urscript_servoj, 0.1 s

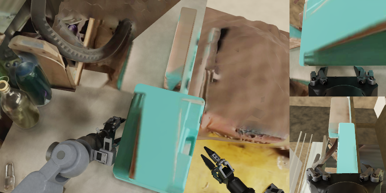R joints -39 32 -43 69 128 -20 -59, 469 -225 47, 64 77 -3, 1 -5 -100, 89. L joints 58 -71 -4 -108 63 21 54, 500 55 30, 62 -29 -73, -76 1 -65, 68. Camera 146 -95 1024, 44 9 -89, 20 -98 0
servoj([-0.6781, 0.5584, -0.7433, 1.2047, 2.2300, -0.3554, -1.0297]) # right
rq_move(3) # right
servoj([1.0161, -1.2365, -0.0679, -1.8847, 1.1071, 0.3722, 0.9370]) # left
rq_move(62) # left

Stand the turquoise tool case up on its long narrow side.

servoj([-0.6878, 0.5858, -0.7524, 1.1609, 2.2190, -0.3738, -1.0726]) # right
rq_move(0) # right
servoj([1.0154, -1.2388, -0.0578, -1.8897, 1.0983, 0.3592, 0.9323]) # left
rq_move(63) # left
